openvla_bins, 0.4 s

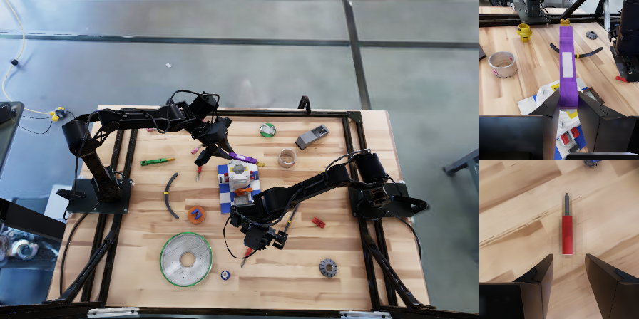R 48 269 954, -19 71 68, -89 -42 19, 30. L -30 -14 953, 74 60 30, -40 76 -52, 16. Camera 1024, 1 -42 -91

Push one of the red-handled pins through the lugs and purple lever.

127 133 133 128 128 128 100 128 128 128 128 128 128 0
